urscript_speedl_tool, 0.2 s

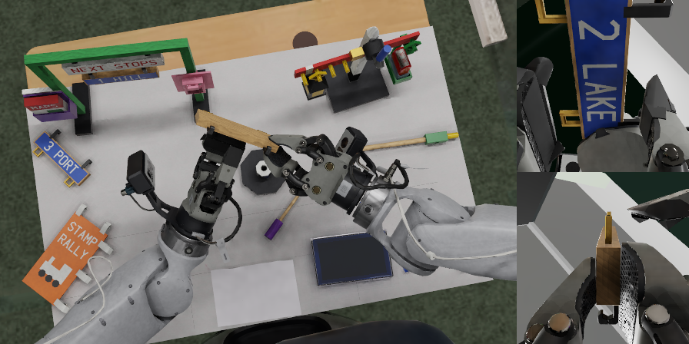R 19 886 193, -85 8 52, -41 52 -75, 12. L -38 880 190, 41 -51 75, 14 -78 -61, 45. Camera 1186, 0 99 17, 100 0 0

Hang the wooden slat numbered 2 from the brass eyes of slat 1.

speedl(in_tool([0.000, 0.000, 0.000, 0.00, 0.00, 0.00]), a=5) # right
rq_move(255) # right
speedl(in_tool([0.002, 0.000, 0.050, 0.00, 0.00, 0.00]), a=5) # left
rq_move(161) # left
